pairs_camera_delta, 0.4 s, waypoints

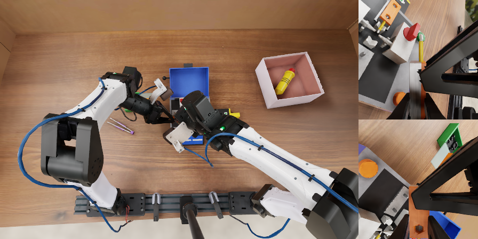R -1 -10 686, -49 -16 86, -60 -65 -47, 18. L -30 -2 698, 82 37 43, 28 40 -87, 13. Camera 787, 0 -31 -95

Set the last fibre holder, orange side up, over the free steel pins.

R: position x=+0 y=+0 z=+0 grip=-6 | L: position x=+0 y=+0 z=+1 rotation rx=-0.5 ry=+0.0 rz=+0.0 grip=+23
